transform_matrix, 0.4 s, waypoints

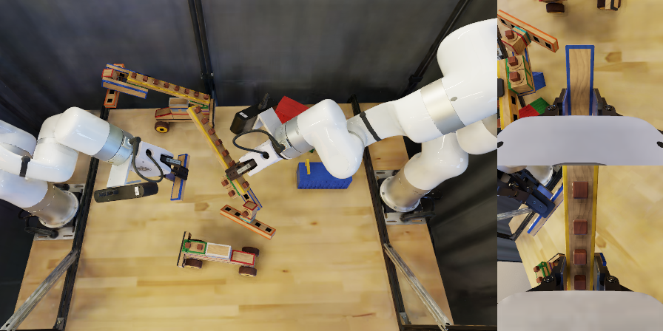R -1 -29 246, -4 70 -71, 66 -52 -55, 31. L 6 122 225, 0 -53 -85, 16 84 -52, 31. Camera -350 -63 988, 44 0 -90, -4 -100 -2
right matrix: 0.749 0.661 -0.042 -0.001 0.494 -0.516 0.700 -0.029 0.441 -0.545 -0.713 0.246; gripper: 0.031
left matrix: -0.988 0.156 0.001 0.006 0.131 0.837 -0.532 0.122 -0.084 -0.525 -0.847 0.225; gripper: 0.031

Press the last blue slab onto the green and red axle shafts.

right matrix: 0.997 0.074 -0.007 0.024 0.058 -0.715 0.697 -0.029 0.046 -0.696 -0.717 0.258; gripper: 0.019
left matrix: -0.995 0.104 0.002 -0.007 0.082 0.801 -0.593 0.096 -0.063 -0.590 -0.805 0.249; gripper: 0.019
